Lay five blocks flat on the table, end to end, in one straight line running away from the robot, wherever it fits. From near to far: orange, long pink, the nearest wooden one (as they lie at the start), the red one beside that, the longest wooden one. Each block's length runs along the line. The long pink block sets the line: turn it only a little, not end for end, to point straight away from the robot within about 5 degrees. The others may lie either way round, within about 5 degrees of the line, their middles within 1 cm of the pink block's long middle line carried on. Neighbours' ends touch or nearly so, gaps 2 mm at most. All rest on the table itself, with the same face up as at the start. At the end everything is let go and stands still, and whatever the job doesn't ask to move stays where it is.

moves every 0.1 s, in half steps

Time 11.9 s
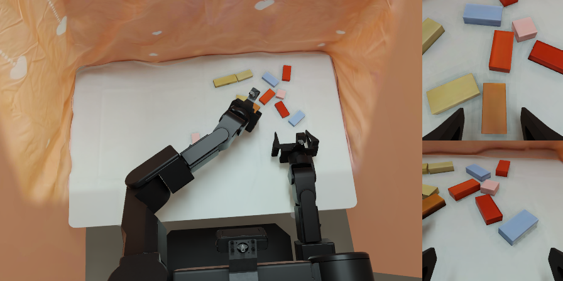C572 R563792347495537593600499506100e582788227 L532794369542571557581499441050e448754300

L506510508501502504500
L506510508
L503502508
L499496508
L498494507
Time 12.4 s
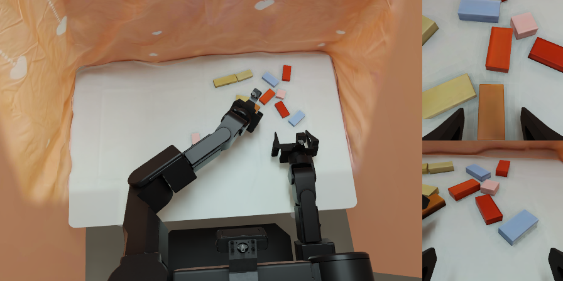C572 R563792347495537593600499506100e582788227 L534796369542572556581499441050e449754300

L498494507
L498494507
L498496504
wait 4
L498506501
L499512498
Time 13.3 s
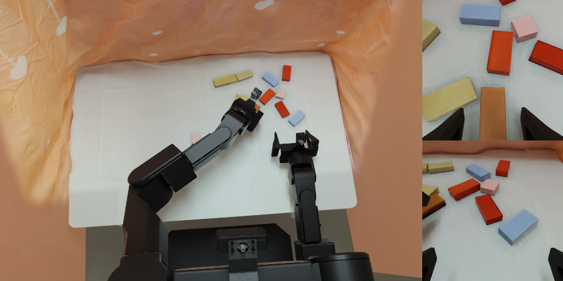C572 R563792347495537593600499506100e582788227 L534795370542571557580500441050e449753300

L499520498
L499526496
L501530494
L504536492
L506532491
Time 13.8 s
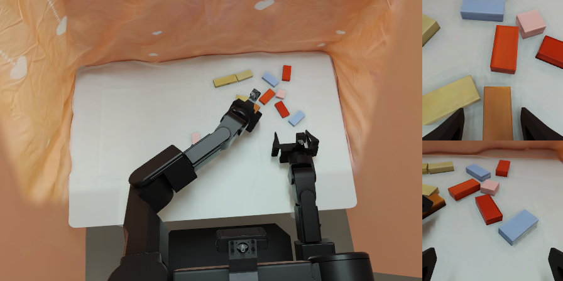C572 R563792347495537593600499506100e582788227 L533799370542571557581501441050e450754300

L503524490
L502514493
L504512492
L504512492499500498495
L504510492499500498495
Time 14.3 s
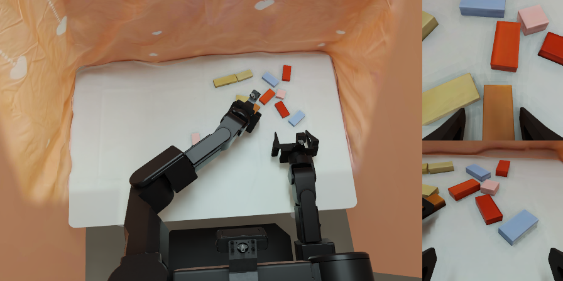C572 R563792347495537593600499506100e582788227 L533801371542571557581501441047e450755300

L504510492497500500492
L504508492497500500495
L504504495499500498492
L502502496500500500495
L502500499500500500479
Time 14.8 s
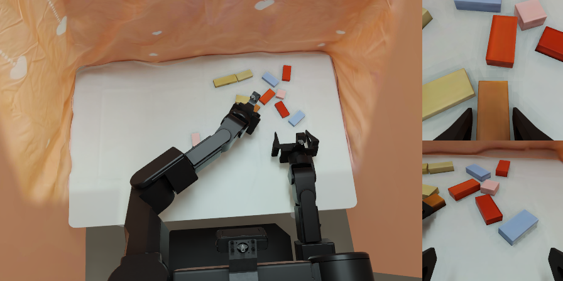C572 R563792347495537593600499506100e582788227 L534802369542571557581500441031e451755299

L500498500500502500481
L500498500500500500490
L498498501500500500491
L500498500500500500491
L498488501
L500480500
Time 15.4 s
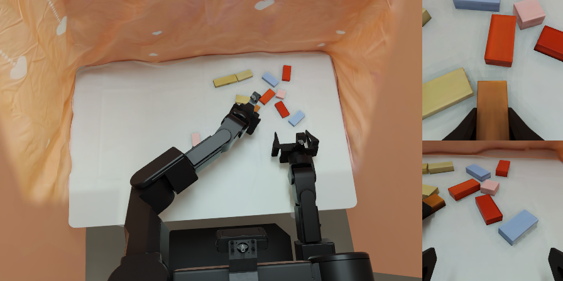C572 R563792347495537593600499506100e582788227 L534802369542572556580500440026e450755299

L501468502
L500458503
L486442498504496499490
L473430490504490499490
L452450473504484499490
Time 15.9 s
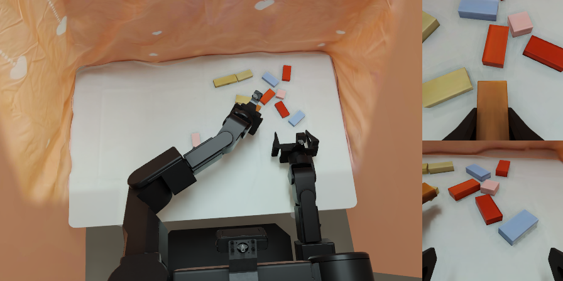C572 R563792347495537593600499506100e582788227 L532792366538572558584500445026e448755299

L440472460506480498490
L443494448500484497490
L447504442499482498490
L443496451502478499490
L449498446500482497490
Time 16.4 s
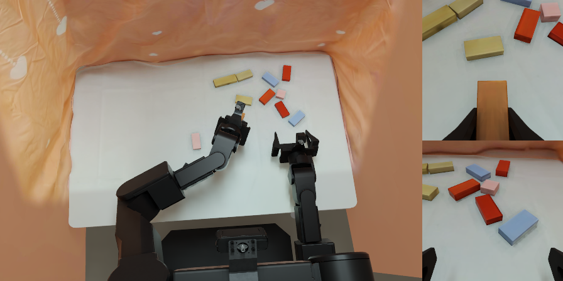C572 R563792347495537593600499506100e582788227 L519789355526571566593499463026e440761291

L445504444500480500490
L442504443498476501490
L452502449500480500490
L453502448500482500490
L443504445501478502490
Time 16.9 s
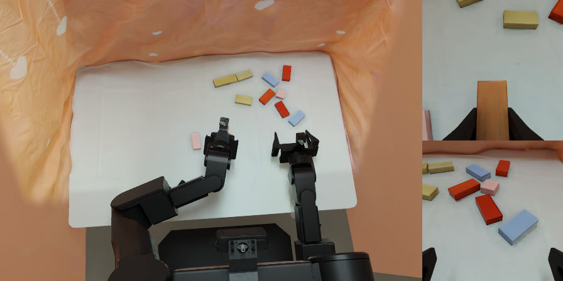C572 R563792347495537593600499506100e582788227 L506789343511570570599500485026e435766284

L448506447498482501490
L449508446498482501490
L442502449501480502490
L445510444497482500490
L446516451498484501490
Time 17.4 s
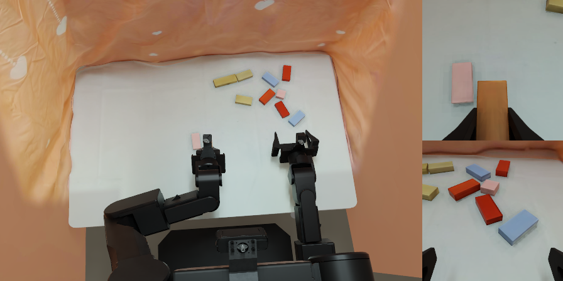C572 R563792347495537593600499506100e582788227 L494790331498570571600499504026e430769278

L454522459497488502490
L458522467498490504490e485536431
L464518475500492503490e489540423
L473520478495488496490
L488510497
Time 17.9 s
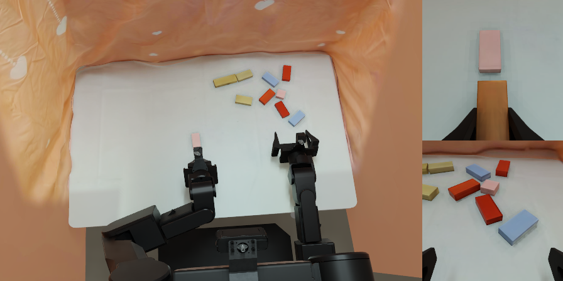C572 R563792347495537593600499506100e582788227 L487795324491571569599501511026e428775265

L490508510e502514473
L491518504e503516468
L492524496496496498490
L499522498
L500520503
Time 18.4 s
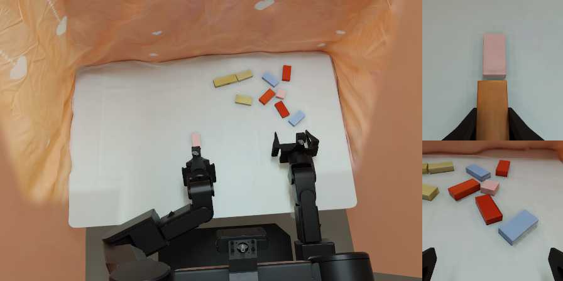C572 R563792347495537593600499506100e582788227 L486798325491570571599500512026e428777261

L498522501
L497516500e507512480
L499510498e507510482
L499506498
hold
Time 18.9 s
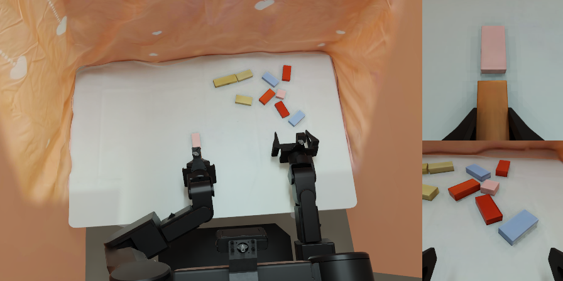C572 R563792347495537593600499506100e582788227 L486800325491571570599500512026e429778259

L497500502
L497500502
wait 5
L502500506
L506502511
L507502510
L506500511
L502500516
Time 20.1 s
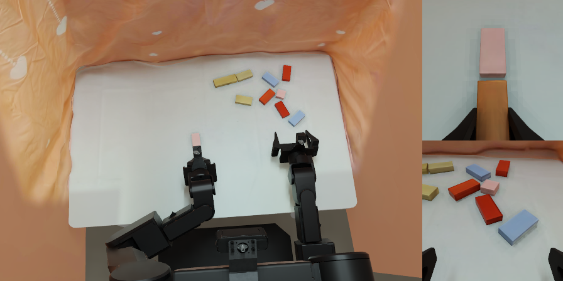C572 R563792347495537593600499506100e582788227 L486801326490571570599501513026e430778259

L501500514
L501502512
L503508510
L502506509
L502502506
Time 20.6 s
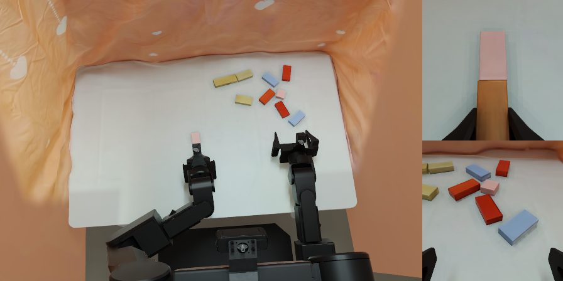C572 R563792347495537593600499506100e582788227 L486802328490571570599501513026e430778260

L502500503
L502498503
L502498503
L502498503
hold
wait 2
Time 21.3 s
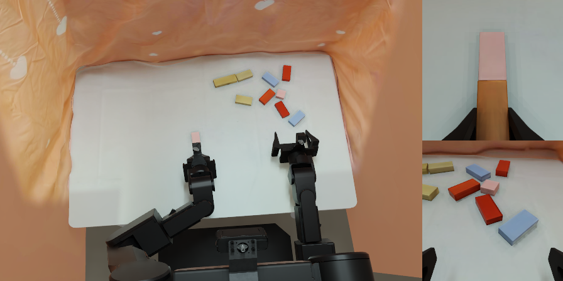C572 R563792347495537593600499506100e582788227 L486802329491571570599501513026e430778260

L500498500499498498529
L500496500499498498529
L503486500502500499520
L500478500
L500460503
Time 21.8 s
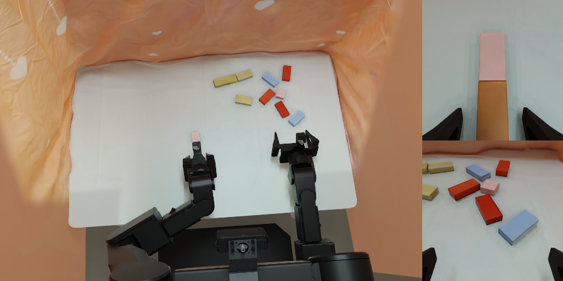C572 R563792347495537593600499506100e582788227 L486800329490572568599501513053e431777262

L502448503
L518440524504506499527
L534444539503510500527
L545460554504510499515
L549482558504510499500
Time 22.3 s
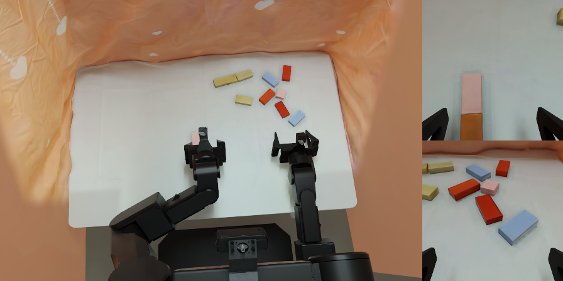C572 R563792347495537593600499506100e582788227 L493788338496571571600499507079e434773273

L542508553497508502500
L521506534
L522502539501504502500
L532506546500508500500
L539502558498508501500
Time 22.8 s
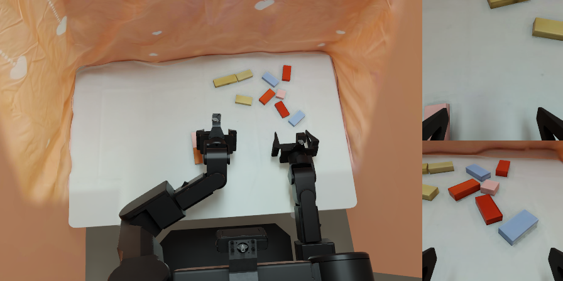C572 R563792347495537593600499506100e582788227 L503789349502571570600499498079e441771280

L524498539
L520502540501502502500
L530508547500506503500
L542506559498508501500
L524498542
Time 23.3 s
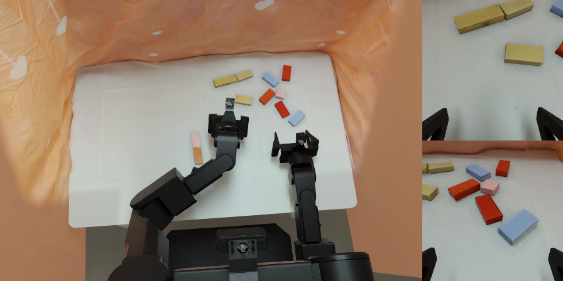C572 R563792347495537593600499506100e582788227 L513788361507571570600499491079e449767287

L516504538500502503500
L528510547500508503500
L541506557498508501500
L523498540
L516510535497500502500
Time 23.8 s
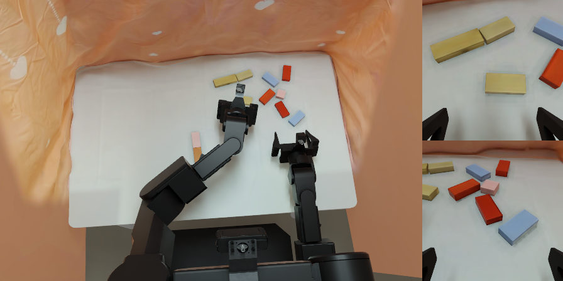C572 R563792347495537593600499506100e582788227 L521788371511570570599500485079e456763293

L520518537497504502500
L523514538
L517508532500502500500
L508510521e509478518
L500520513e504482515
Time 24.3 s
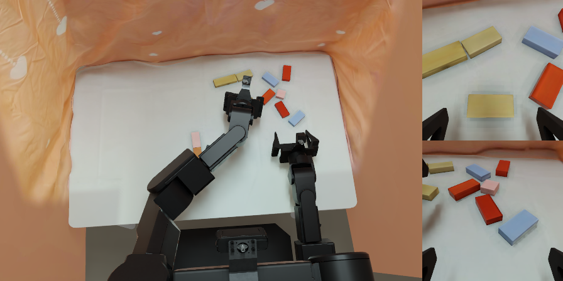C572 R563792347495537593600499506100e582788227 L526790379515571569598498482079e462759297

L498518514500500507500
L498524507
L505522504
L507518502
L505518504500502500500
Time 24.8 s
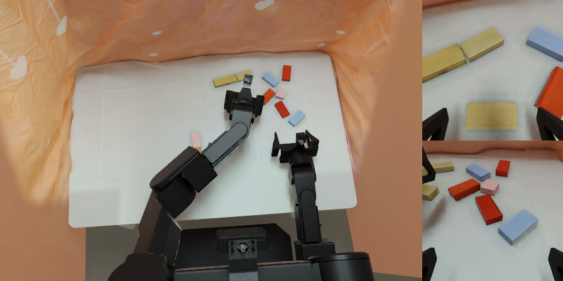C572 R563792347495537593600499506100e582788227 L527793381513571569598500481079e464757299

L504516505
L498514501e500490507
L500510500e499490508
L497500502502502506500
L491504502
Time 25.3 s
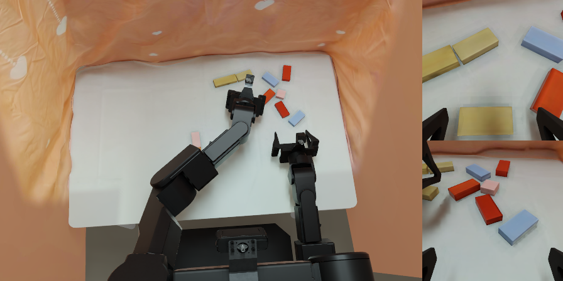C572 R563792347495537593600499506100e582788227 L529794382515571569598499480079e464756300

L492506499
L490506500
L491504502
L494504499
L494504499
L496502501
L496502501
L496502501
L496502501
L496502501
L496502501
L496502501
hold
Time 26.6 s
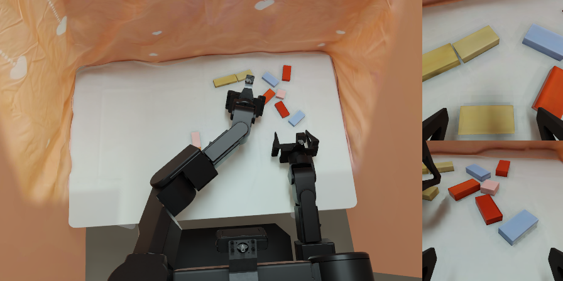C572 R563792347495537593600499506100e582788227 L528795381514571569598500480079e464756300

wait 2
L494508499
L488516497
L488522497
L495528496
L502532493
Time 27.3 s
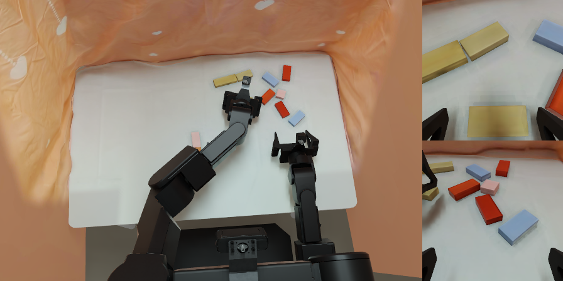C572 R563792347495537593600499506100e582788227 L525798382513570570598501481079e463757299

L505532494
L511524492
L511518492e505496504
L517508492e505494506
L514502495
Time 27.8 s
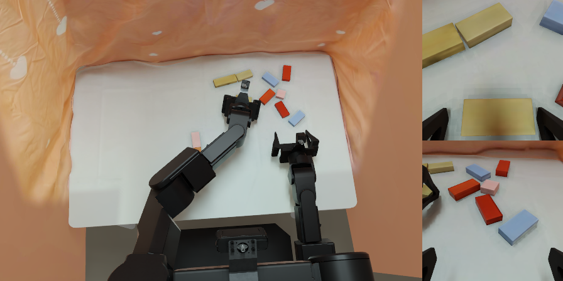C572 R563792347495537593600499506100e582788227 L525803381513571569598501481079e463757299

L510494500
L510494500
L512494499500500497492
L510494500500500497492
L512494499500502497490
L507496500499500498495
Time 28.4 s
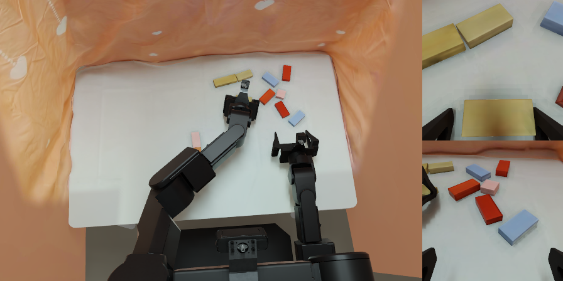C572 R563792347495537593600499506100e582788227 L525803381513571569598501481068e463757299

L506494501499500498479e499490508
L507496500500502497481e499490508
L501496502504502502491
L499502498500500500493
L500502497500500500493
L499502498500500500493
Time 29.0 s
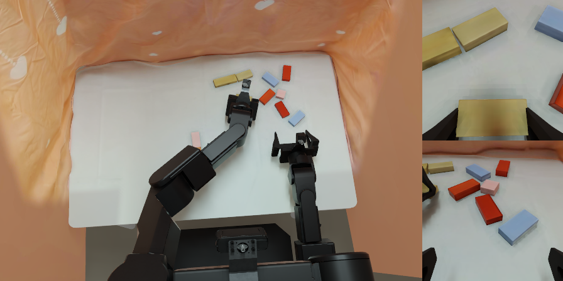C572 R563792347495537593600499506100e582788227 L526802381514571569598500481055e463756300

L500492497
L499482498
L498466501
L495458506
L478446504503514500490
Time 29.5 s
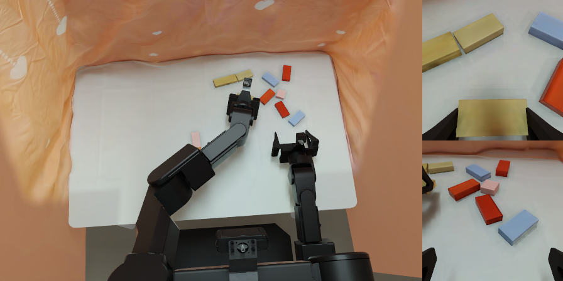C572 R563792347495537593600499506100e582788227 L527797380516572567598499478055e460754301

L465440496503528500490
L437456493504532499490
L433476488504534499490
L440492483502534499490
L444496482500534500490
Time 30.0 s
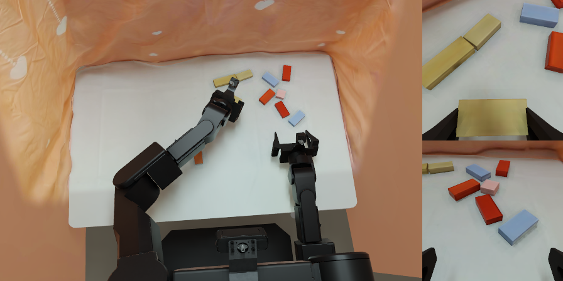C572 R563792347495537593600499506100e582788227 L515792376536572560586500449055e438750299

L443494488502534499490
L444490492502534499490
L440494493501532502490
L442498493501532502490
L436504495500530503490
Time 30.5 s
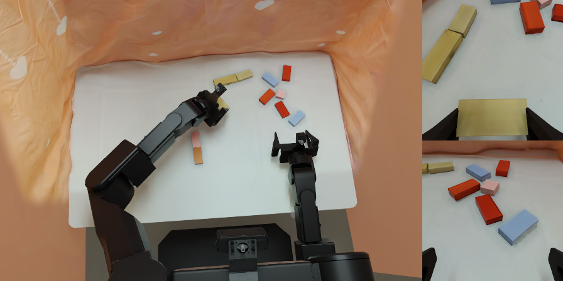C572 R563792347495537593600499506100e582788227 L505790370556570544562500421055e423743298

L430506497500528503490
L429504499498528501490
L430504497497530502490
L427506500500528503490
L424506499500528503490
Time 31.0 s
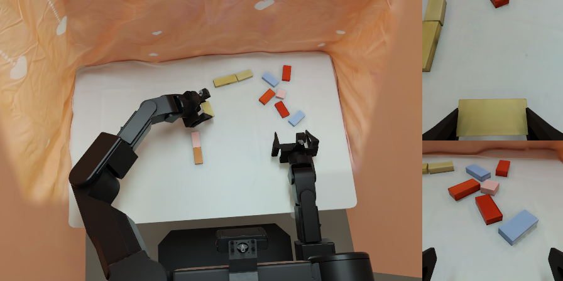C572 R563792347495537593600499506100e582788227 L493790365569569522531499405055e416734299

L423518498499524506490
L432524503501516504490
L446522498500512503490
L460516500498506504490
L475514506
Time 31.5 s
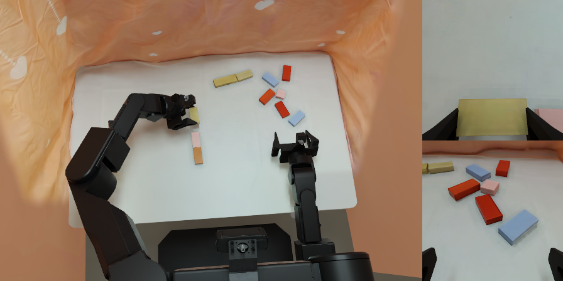C572 R563792347495537593600499506100e582788227 L483795363570571511515500401055e416729301

L485514506501500502490
L493518500
L494518499500502500490
L498518497
L502518499
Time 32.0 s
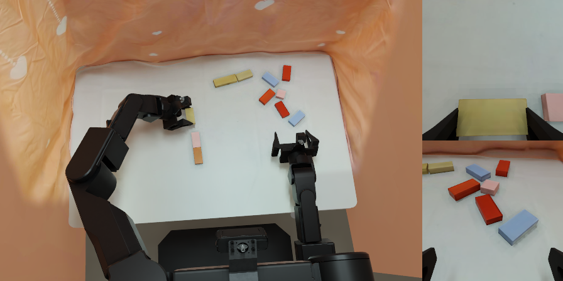C572 R563792347495537593600499506100e582788227 L480798363570571511514501401055e416729301

L508518497
L508518494
L508514494
L508508497
L506506498
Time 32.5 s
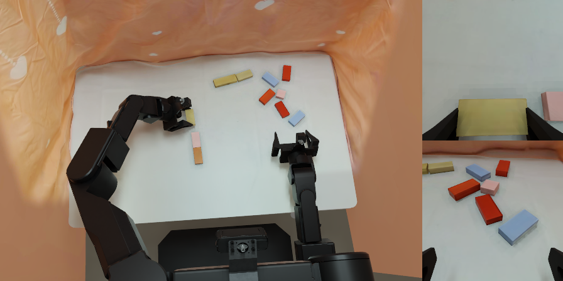C572 R563792347495537593600499506100e582788227 L480799363570571510514501401055e416730301

L509506498
L509506498
L506506498
L503504498
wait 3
L503506498
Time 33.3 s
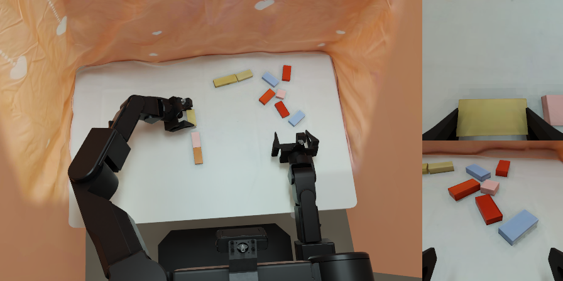C572 R563792347495537593600499506100e582788227 L481800363570571510514500401055e417730301

L505510496
L506510495
L508510497
L508510497
L506508498
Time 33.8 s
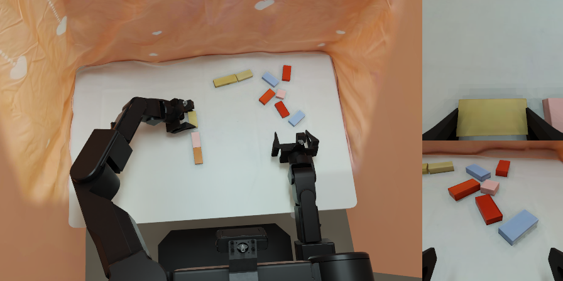C572 R563792347495537593600499506100e582788227 L482803362570571510514500401055e418732301

L503504498
hold
hold
hold
L500498500500502500514
L500498500500502500512
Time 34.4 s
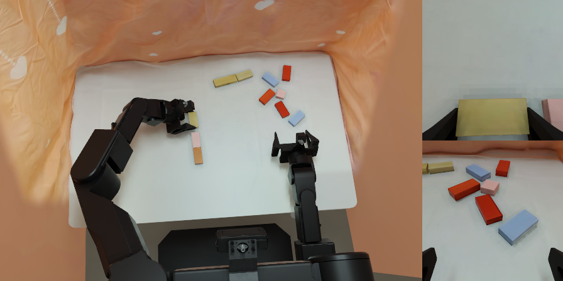C572 R563792347495537593600499506100e582788227 L482803362570571510514500401062e418732301

L501488504500500500509
L502476506
L502458509
L501442512
L528430524503492498484
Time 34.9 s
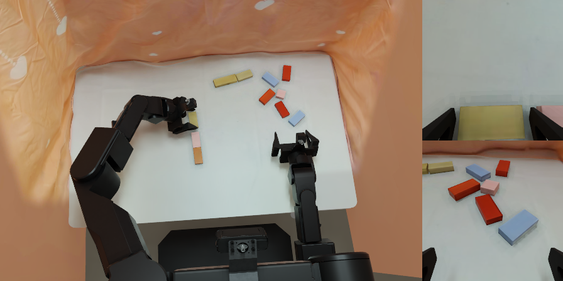C572 R563792347495537593600499506100e582788227 L484799362569572509515498401062e418731302

L544428532503484498484
L562450523505486496491
L573468520504484495500
L587478512502486493500
L569486498502496493500
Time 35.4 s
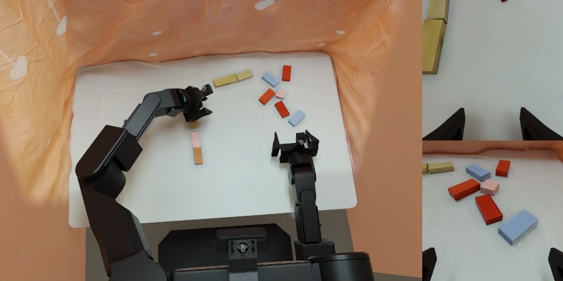C572 R563792347495537593600499506100e582788227 L497792370565573522531501405049e422732303

L564490499500494493500
L562488516499482496500
L584486512501482494500
L572486496500492493500
L566486498500492493500
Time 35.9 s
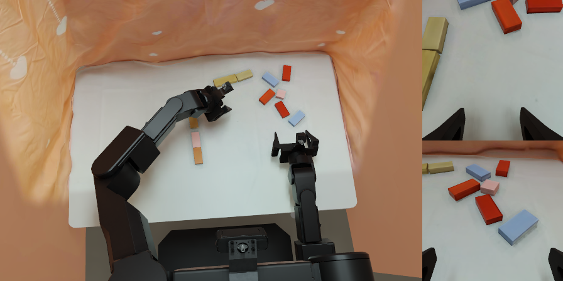C572 R563792347495537593600499506100e582788227 L511791373561572531544501410049e430737305

L559488515499482496500
L580488513501482494500
L565490503501490494500
L558494504500492497500
L554494519500482500500
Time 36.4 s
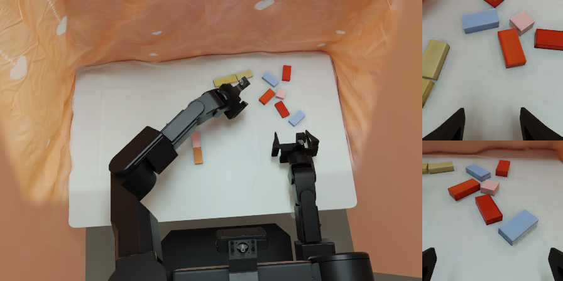C572 R563792347495537593600499506100e582788227 L525791377556572541558501419049e441740307

L573492520500482497500
L562492506499492496500
L546502508499490498500
L533510520500484500500
L539510516500488500500
